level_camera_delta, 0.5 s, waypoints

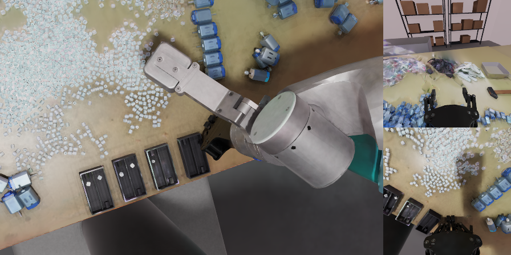R 249 685 -54, 0 100 0, 59 0 81, 3. L -196 440 175, -15 26 95, 99 1 15, 70. Camera 694, 30 95 -8, 95 -30 0

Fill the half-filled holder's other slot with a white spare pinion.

R488477494500478500497
